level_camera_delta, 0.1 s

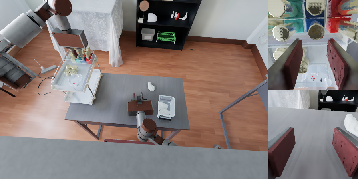R 25 742 426, -7 31 95, 100 1 7, 45. L -332 537 581, 0 100 0, 99 0 -15, 29. Base. Head 3 58. Camera 790, 0 85 53, 100 0 0

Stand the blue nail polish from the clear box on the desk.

R500502502500500500499 L500500500500500500499 B500500500
